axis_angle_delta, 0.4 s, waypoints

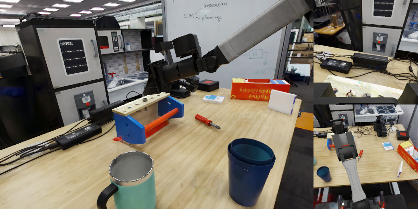R 650 147 161, 93 21 -29, 22 -97 0, 40. Camera 238 587 342, 61 -71 -36, -77 -64 -5

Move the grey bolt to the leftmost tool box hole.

position: 1.5 0.4 -3.0; rotation: 0.83 0.56 0.00 0.5; gripper: 4.1
